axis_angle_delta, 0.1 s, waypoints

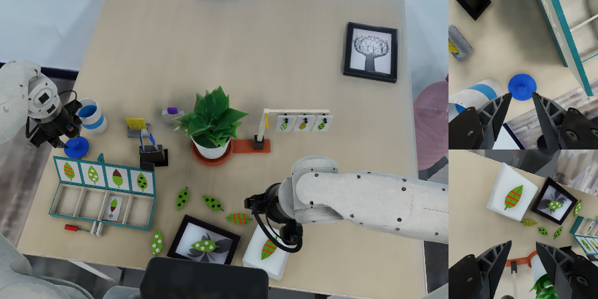R 298 -85 150, 16 23 -96, -20 96 20, 43. L 442 443 64, 0 0 -100, -87 50 0, 37. Camera 20 -25 988, 43 6 -90, 13 -99 0

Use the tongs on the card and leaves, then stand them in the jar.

right position: 0.2 -1.3 0.4; rotation: -0.65 -0.63 0.42 0.7; gripper: 4.2
left position: 0.1 0.0 0.0; rotation: 0.22 -0.97 0.05 0.4; gripper: 3.8
